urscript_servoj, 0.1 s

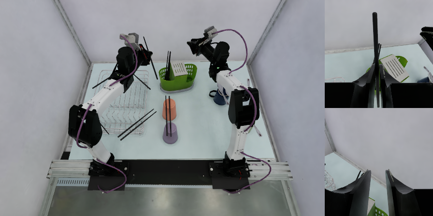R joints 9 117 93 38 -30 6, 586 -120 327, 75 63 20, 64 -77 2, 23. L joints -21 96 81 13 2 -20, 500 95 331, 92 -39 -6, -35 -87 35, 5. Camera -188 7 960, 50 3 -86, 1 -100 -2
servoj([0.1600, 2.0484, 1.6174, 0.6634, -0.5301, 0.0992]) # right
rq_move(186) # right
servoj([-0.3646, 1.6765, 1.4055, 0.2186, 0.0330, -0.3515]) # left
rq_move(240) # left

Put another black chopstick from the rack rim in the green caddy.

servoj([0.1643, 2.0566, 1.6140, 0.6619, -0.5175, 0.0979]) # right
rq_move(185) # right
servoj([-0.4189, 1.8569, 1.5104, 0.4922, 0.2036, -0.1358]) # left
rq_move(255) # left
